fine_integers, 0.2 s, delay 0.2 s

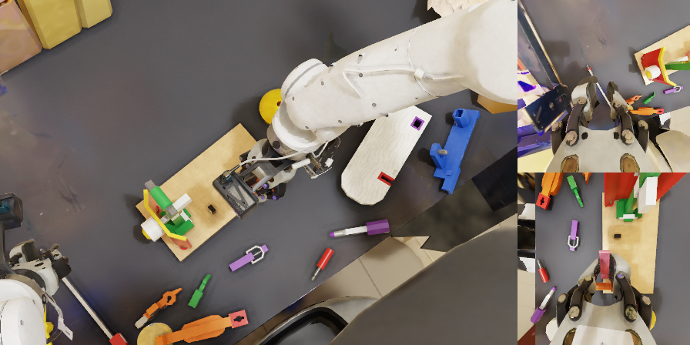R 399 -57 70, -6 59 -80, 99 11 0, 16. L 468 246 177, 47 -17 -87, -35 -94 0, 15. Camera 208 46 1001, 22 -15 -96, -56 -83 0
39870,-5741,7022,-17448,-19439,-5786,1565,46753,24572,17722,29044,-5181,7740,1510

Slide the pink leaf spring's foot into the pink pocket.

39906,-5582,5767,-17390,-19442,-5760,0,46748,24569,17720,29043,-5180,7740,1607
